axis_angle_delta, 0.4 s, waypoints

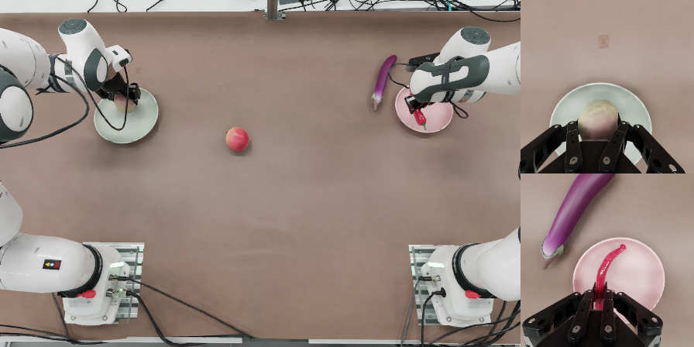R 527 -491 38, 0 0 -100, 22 -98 0, 17. L 564 514 42, -1 0 -100, -1 -100 0, 65. Camera -44 29 1042, 32 1 -95, 0 -100 -1

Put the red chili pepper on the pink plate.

right position: 0.0 0.0 0.0; rotation: -0.20 0.93 -0.30 0.1; gripper: 0.0
left position: 0.4 0.0 -0.2; rotation: -0.86 -0.06 -0.50 0.3; gripper: 2.5
